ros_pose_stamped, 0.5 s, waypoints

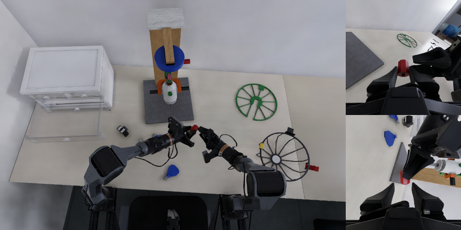R 305 -140 118, 66 65 -38, 27 27 92, 43. L 313 -92 116, 49 -75 -44, -66 -65 37, 28. Camera -6 -3 1088, 37 0 -93, 6 -100 2
right_pose: {position: {x: 0.3050, y: -0.1398, z: 0.1178}, orientation: {x: 0.318, y: 0.768, z: 0.512, w: 0.218}}
right_gripper: {position: 0.0428}
left_pose: {position: {x: 0.3128, y: -0.0925, z: 0.1161}, orientation: {x: 0.816, y: -0.234, z: 0.402, w: 0.344}}
left_gripper: {position: 0.0278}

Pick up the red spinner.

right_pose: {position: {x: 0.3203, y: -0.1226, z: 0.1130}, orientation: {x: 0.316, y: 0.763, z: 0.519, w: 0.220}}
right_gripper: {position: 0.0421}
left_pose: {position: {x: 0.3142, y: -0.0926, z: 0.1184}, orientation: {x: 0.815, y: -0.229, z: 0.403, w: 0.347}}
left_gripper: {position: 0.0000}
